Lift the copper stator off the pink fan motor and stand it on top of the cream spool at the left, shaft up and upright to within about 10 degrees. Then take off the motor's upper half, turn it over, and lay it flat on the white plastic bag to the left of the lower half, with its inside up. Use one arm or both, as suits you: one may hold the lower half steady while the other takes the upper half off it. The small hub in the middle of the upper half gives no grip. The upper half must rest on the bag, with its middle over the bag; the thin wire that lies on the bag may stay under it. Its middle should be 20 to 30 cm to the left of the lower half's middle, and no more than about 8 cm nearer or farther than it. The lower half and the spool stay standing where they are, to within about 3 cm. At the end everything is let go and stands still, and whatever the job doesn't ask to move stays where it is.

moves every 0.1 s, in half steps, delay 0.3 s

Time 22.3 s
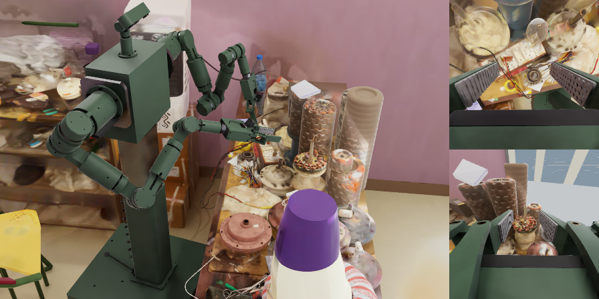C535 R553753640588535531533500406049e435769568 L543797738527595487466497406086e492780764

R498522484496504508500
R498522484496504508500
R499522485496504508500
R499522485499504509500
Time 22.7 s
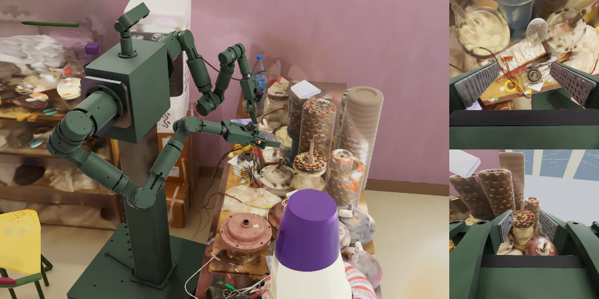C535 R552757637587540529531500405049e435768568 L543797738527595487466497406086e492780764

R500518487498504507500
R500518487498504505500
R499520485498504507500
R498522484499504509500
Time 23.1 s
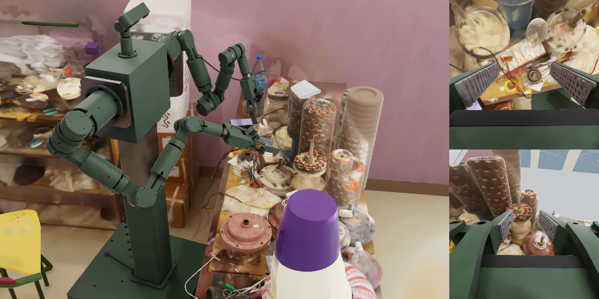C535 R552763633585546525528500404049e436768568 L543797738527595487466497406086e492780764

R499522485499504509500
R499524485496504508500
R499522485496504508500
R498522484499504509500
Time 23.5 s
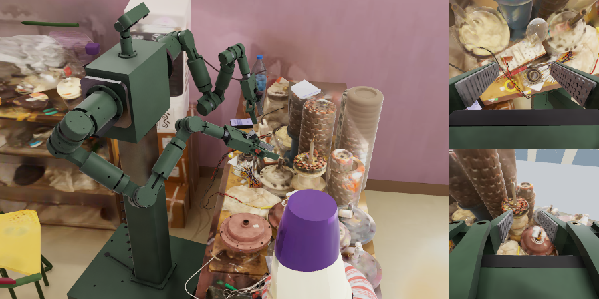C535 R552767630583551522525500403049e436767568 L543797738527595487466497406086e492780764

R500514487500504506500
R500516489498504507500
R500522487498504507500
R498522484498504507500
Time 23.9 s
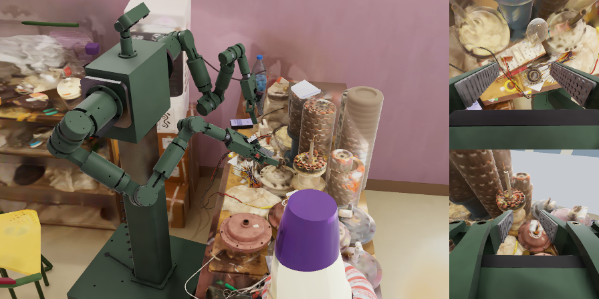C535 R551772627580556518522500403049e437767569 L543797738527595487466497406086e492780764

R498524484497504510500
R499522485499504509500
R499520485498504507500
R498522484498504507500
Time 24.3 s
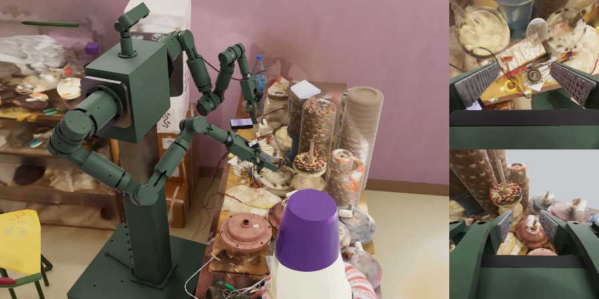C535 R551777624577562515519500402049e438766569 L543797738527595487466497406086e492780764

R498516488498502507500
R500518487498502507500
R500520487498504507500
R499522485499504509500
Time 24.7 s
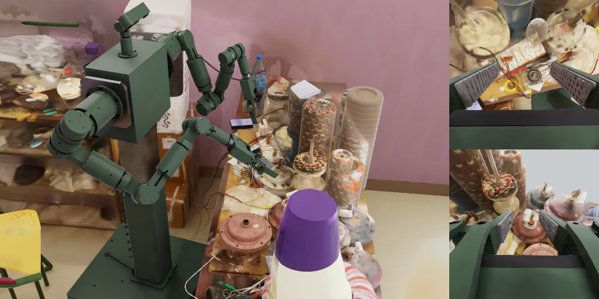C535 R550782620574567512516500401049e439765569 L543797738527595487466497406086e492780764

R499522485499504509500
R498522484498504507500
R499522485498504507500
R498524484499504509500
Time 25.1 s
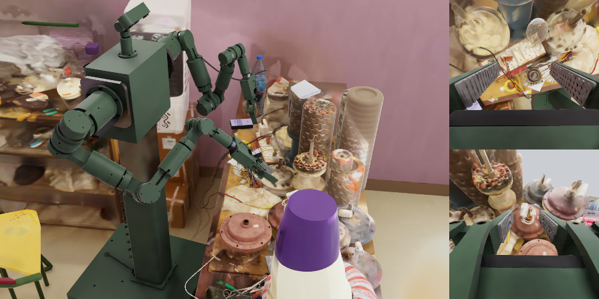C535 R550786618570571510514500401049e439764570 L543797738527595487466497406086e492780764

R498518488500502506500
R498518490499502504500
R500522487500504506500
R499524485500504506500
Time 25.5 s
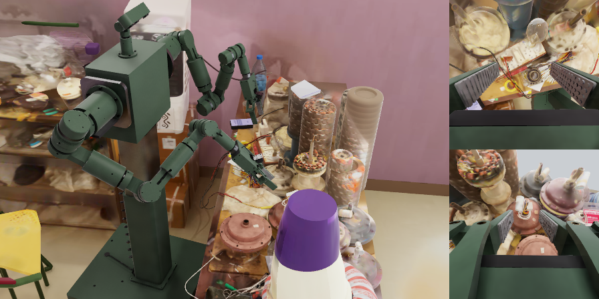C535 R550791614566575507511500401049e440763570 L543797738527595487466497406086e492780764

R499522485498504507500
R499524485498504507500
R500522487500502506500
R497524486500502506500
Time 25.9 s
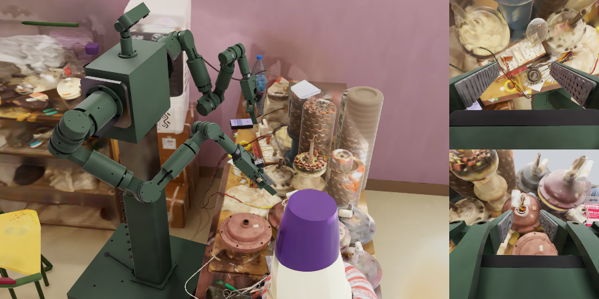C535 R550795612563578505508500400049e440763570 L543797738527595487466497406086e492780764

R500520487499502504500
R500520489500502506500
R498522488500504506500
R497524486499504504500
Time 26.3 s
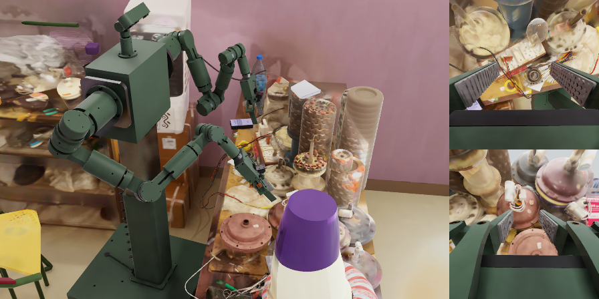C535 R549800609559581504506500400049e441763570 L543797738527595487466497406086e492780764

R499526485500502506500
R499524485500502506500
R500522487499502504500
R498524488500502506500
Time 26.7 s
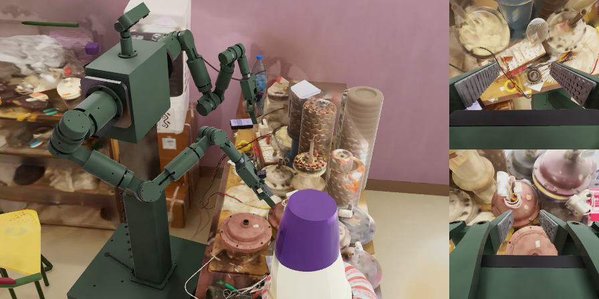C535 R549806606555584502504500400049e441763570 L543797738527595487466497406086e492780764

R498522488500502506500
R500520489499502504500
R500520489499502504500
R498520490499502504500
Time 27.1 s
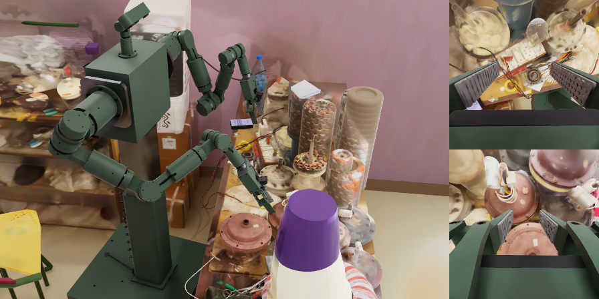C535 R548811603552586501502500400049e441762570 L543797738527595487466497406086e492780764

R498518490499502504500
R498516490
R499514492499502503500
R499514492499502504500
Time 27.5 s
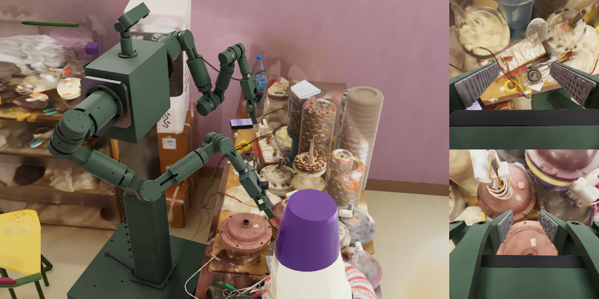C535 R548815601549587500501500400049e441762570 L543797738527595487466497406086e492780764

R501510496
R501508496501502502500
R498510494
R501508496499500503500
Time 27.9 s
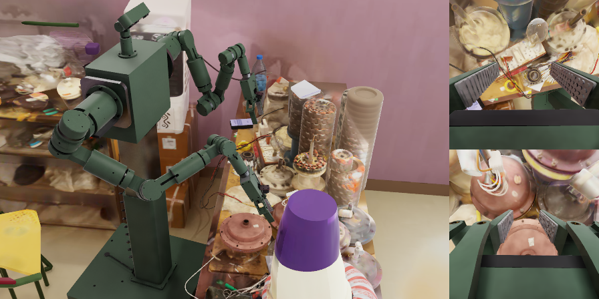C535 R548818599546589500499500400049e442762570 L543797738527595487466497406086e492780764

R501508496
R501504497
R499506496501500502500
R499506496
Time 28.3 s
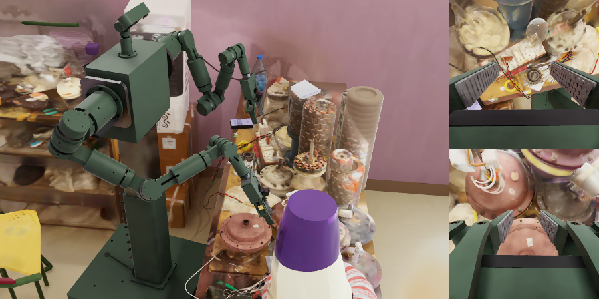C535 R548820598545589499499500400049e442761570 L543797738527595487466497406086e492780764

R501504497
R499504498501502502500
R499504498
R501504497
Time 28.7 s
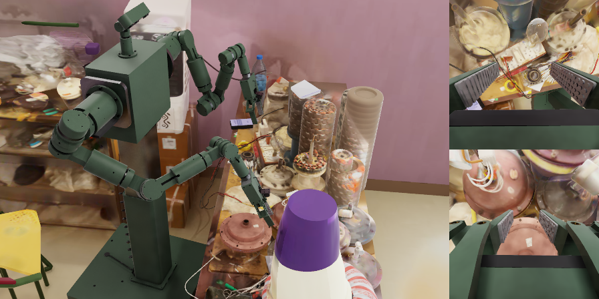C535 R548821598544590499499500400049e442761570 L543797738527595487466497406086e492780764

R501504497
R499504498
R499504498
R499504496499500503500
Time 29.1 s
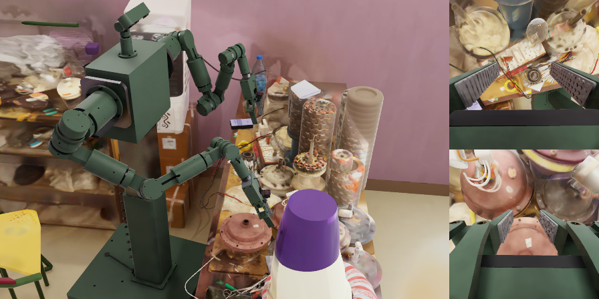C535 R548822597543590499498500400049e442761570 L543797738527595487466497406086e492780764

R499504496
R502504499
R501504497
R499504498
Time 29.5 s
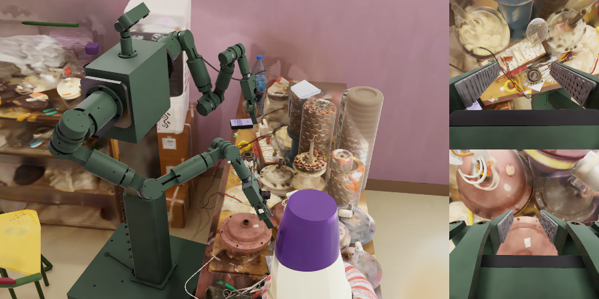C535 R548823597542591499497500400049e442761571 L543797738527595487466497406086e492780764

hold
hold
hold
hold
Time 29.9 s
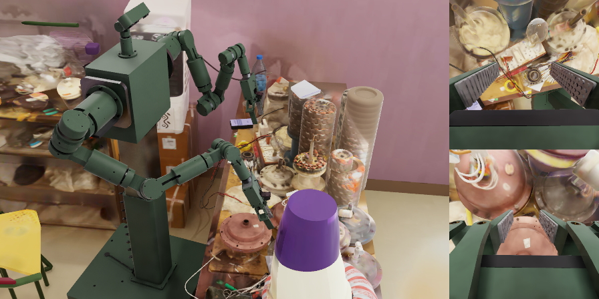C535 R548824596542591499497500400049e442761571 L543797738527595487466497406086e492780764

R501512502501502502500
R501524504
R499524504
R494520502
R492516501
R483508500
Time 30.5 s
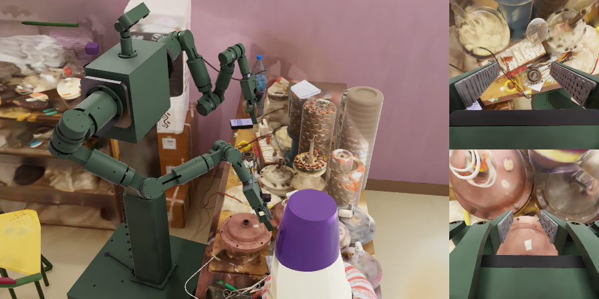C535 R548827597542591499497500400049e442761571 L543797738527595487466497406086e492780764

R475502501
R479502501
R479500501
R473500501
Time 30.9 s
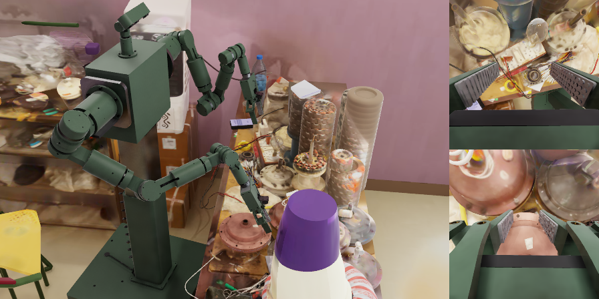C535 R545829597542591498497500400049e440764571 L543797738527595487466497406086e492780764

R481502500
R481502500
R472500499
R478500499
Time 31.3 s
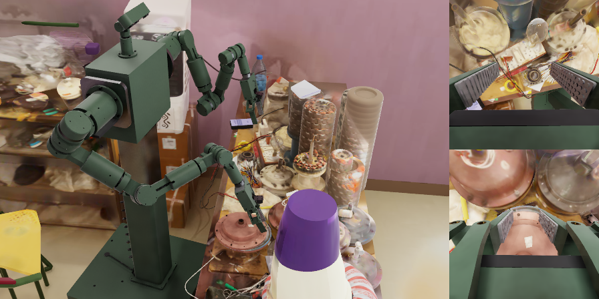C535 R541829597542591499497500400049e437767569 L543797738527595487466497406086e492780764

R479502501
R475500501
R479500501
R489502500
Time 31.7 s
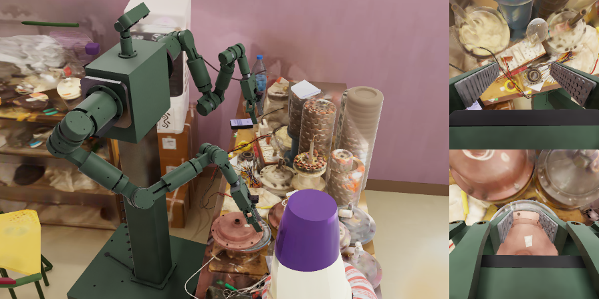C535 R536829597542591499497500400049e434769568 L543797738527595487466497406086e492780764

R492502501
R492490501
R491478499502502499500
R481460500505510490500
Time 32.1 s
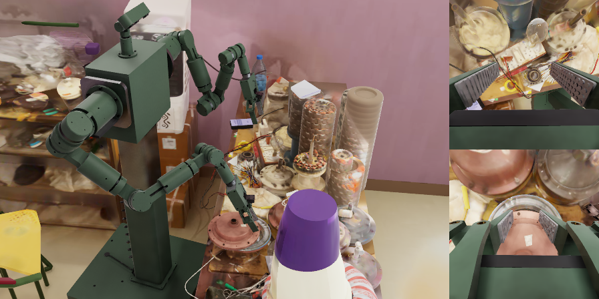C535 R533828598542591499497500400049e432772567 L543797738527595487466497406086e492780764

R468448501507516485500
R456456503510518481500
R450464503513522476500
R456482503512520481500
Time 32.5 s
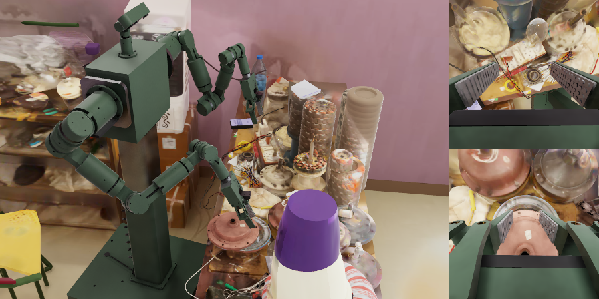C535 R528820598547588498490503401049e426775566 L543797738527595487466497406086e492780764

R467496503512516485500
R473496501512514485500
R473498501512514485500
R470502500514516484500
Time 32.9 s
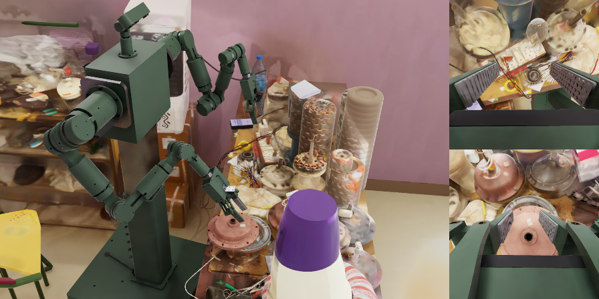C535 R520815598560580498476515404049e413783566 L543797738527595487466497406086e492780764

R473504501512514487500
R473504501512512487500
R473502501514514484500
R475504501512514487500
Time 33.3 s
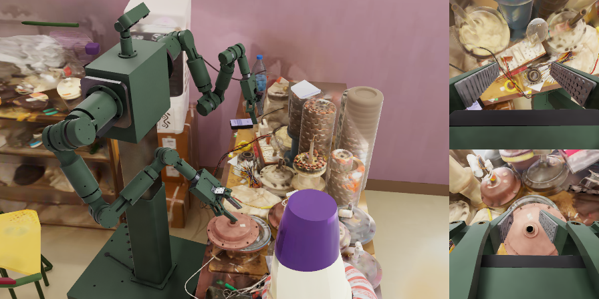C535 R515814598568573498469526408049e400788566 L543797738527595487466497406086e492780764

R473504501512512487500
R470502500514512486500
R473504501513512489500
R475502501514512486500
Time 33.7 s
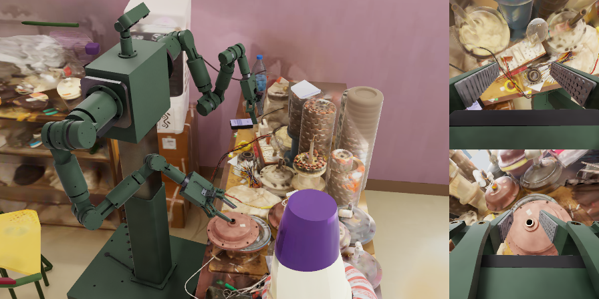C535 R510814598576565497464538415049e386790567 L543797738527595487466497406086e492780764

R473502501517510483500
R472504499514510486500
R472504499515510488500
R473502501516510486500
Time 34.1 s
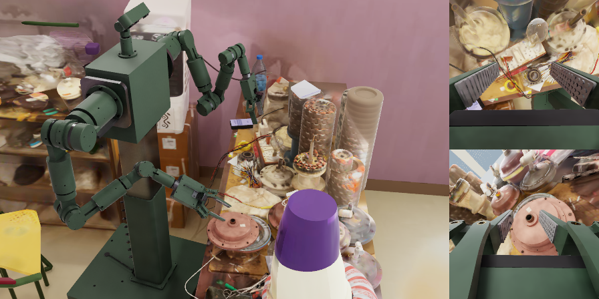C535 R505814599583556498462552424049e371790568 L543797738527595487466497406086e492780764

R474504499514508486500
R472506499517508488500
R470508500518510485500
R475508501514508486500
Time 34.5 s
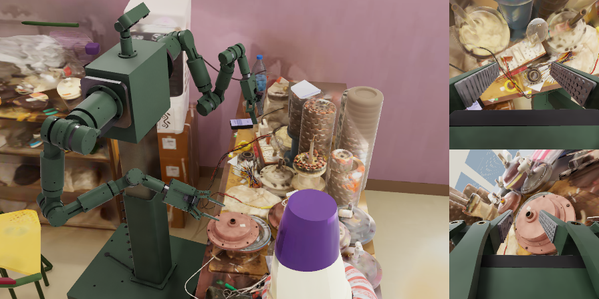C535 R500813599588547497464565434049e356787569 L543797738527595487466497406086e492780764

R477512500516508490518
R476514498519508487518
R478514499517506488514
R478516499515504488505
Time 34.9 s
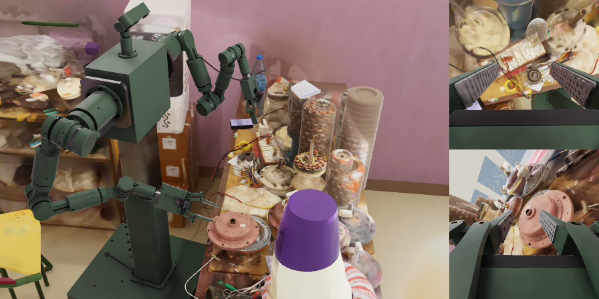C535 R494814599593537497467577445051e344783571 L543797738527595487466497406086e492780764

R477516500519506487500
R479516501517504488500
R482516502516504486500
R481516500518504485500
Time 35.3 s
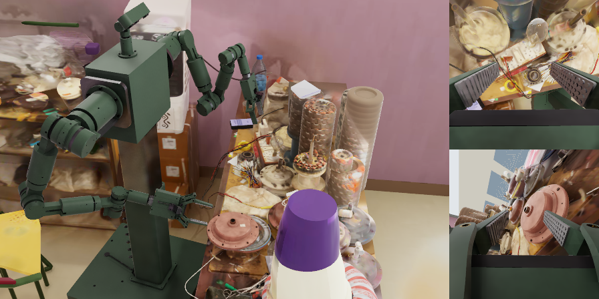C535 R490817599596528497473587459066e340780569 L543797738527595487466497406086e492780764

R482514502517502488500
R485516501515502488500
R490518502514502491500
R492516501512500491500
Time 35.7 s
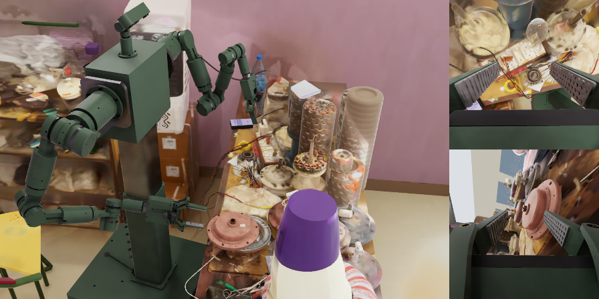C535 R485820599598518496482595473066e343780560 L543797738527595487466497406086e492780764

R492514501512500491500
R494510502509502495500
R498510501507502495500
R500512500507500495500
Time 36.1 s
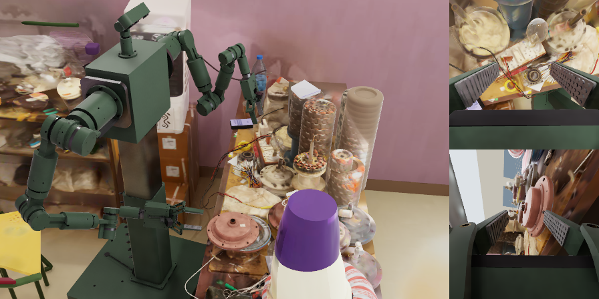C535 R483824599599510497489598485066e347781557 L543797738527595487466497406086e492780764

R502512499505500496500
R502510499505500496500
R501508502505500496500
R501508502505500496500
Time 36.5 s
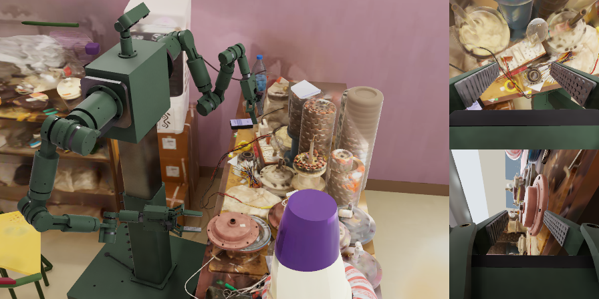C535 R482826599600508496492599489066e349782557 L543797738527595487466497406086e492780764

R500508500
R500508500504500499500
R500506500
R502504499503500497500
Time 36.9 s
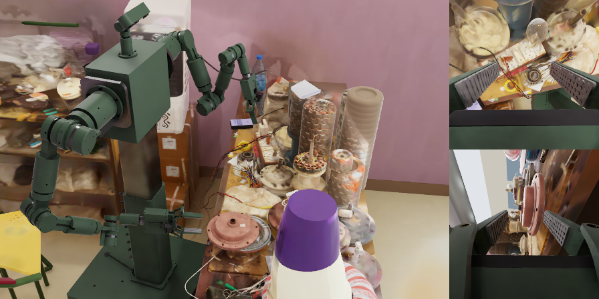C535 R482828599600505497495600493066e352783557 L543797738527595487466497406086e492780764

R502504499
R501504502502500499500
R500504500504500499500
R500506500
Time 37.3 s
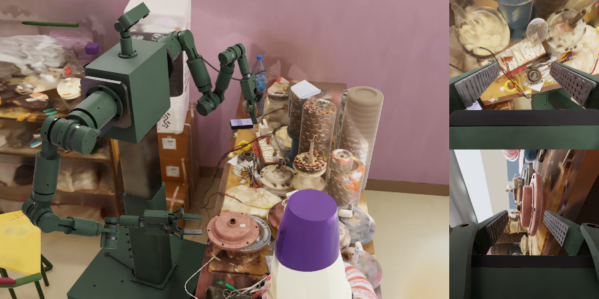C535 R483829599600503497496600495066e353784557 L543797738527595487466497406086e492780764

R500506500501500497500
R500504500
R503504501504500499500
R503504501
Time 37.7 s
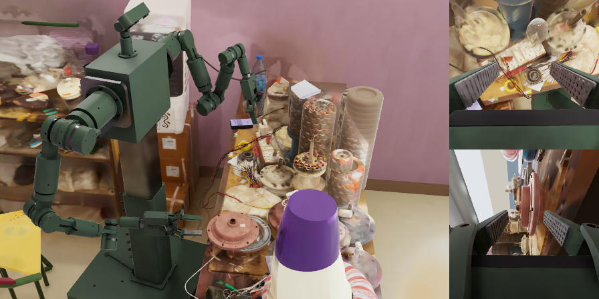C535 R482830599600502497498600497066e355784558 L543797738527595487466497406086e492780764

R500504500
R500504500503500497500
hold
hold
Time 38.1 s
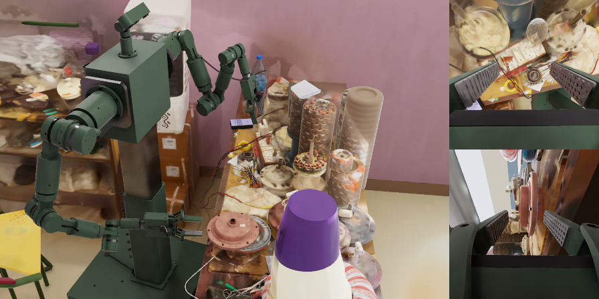C535 R483831599600502497498600499066e356785558 L543797738527595487466497406086e492780764

hold
hold
hold
hold
